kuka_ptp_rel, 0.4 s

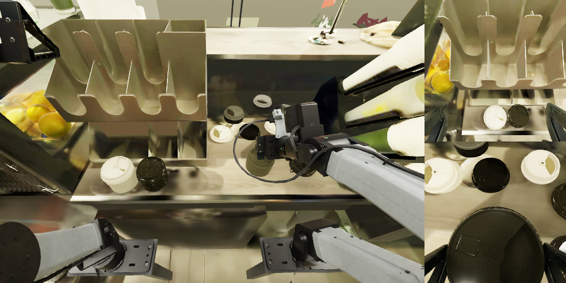R joints 11 57 34 -25 4 4, 284 -205 114, 67 6 -74, 10 -100 0, 92. L joints 28 69 121 -93 21 17, 207 289 439, 79 0 -61, 1 -100 0, 98. Camera -74 -3 548, 66 -2 -75, -1 -100 1

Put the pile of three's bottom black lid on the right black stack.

R: PTP_REL {A1 1.17, A2 4.74, A3 -6.86, A4 10.61, A5 -0.82, A6 -0.71}
R: GRIP(84.5)
